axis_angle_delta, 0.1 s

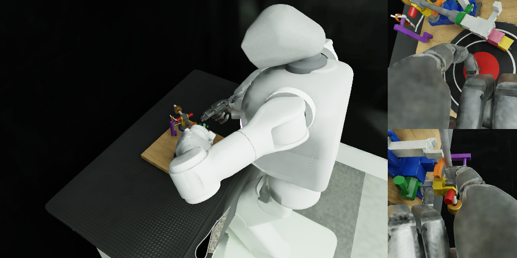R 395 -84 104, 32 90 -29, -48 42 77, 30, tips -43 -77 197, -40 -114 196, -21 -77 97, -3 -80 91, 17 -87 79. L 324 109 134, 27 -87 -40, -36 30 -89, 0, tips -37 96 186, -37 100 186, -20 80 101, 0 82 92, 19 85 84. Camera -75 837 1086, 35 -61 -71, -86 -51 1

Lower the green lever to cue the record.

right position: -0.2 -1.1 0.4; rotation: 0.89 0.46 0.08 0.5; gripper: 3.5; middle: 0.0 0.0 0.0; ring: 0.0 0.0 0.0
left position: -0.1 0.6 0.8; rotation: -0.16 0.04 0.99 0.4; gripper: 3.5; thumb: -0.3 -0.7 0.5; index: -0.2 0.7 0.4; ring: 0.0 0.0 0.0
